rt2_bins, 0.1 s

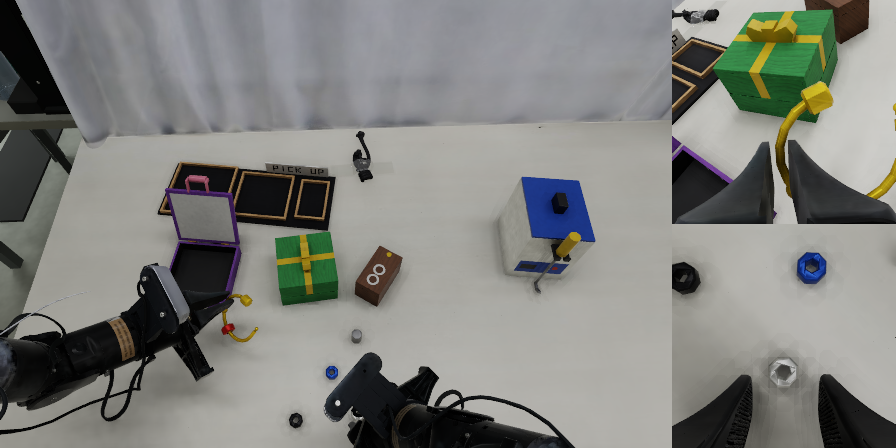R 187 -18 33, 27 31 -91, 77 -64 0, 35. L 319 190 82, 61 -63 -48, -78 -58 -23, 4. Camera 75 18 655, 56 3 -83, 5 -100 0

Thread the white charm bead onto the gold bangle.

0 128 129 126 128 128 128 163 128 128 128 128 128 128 255
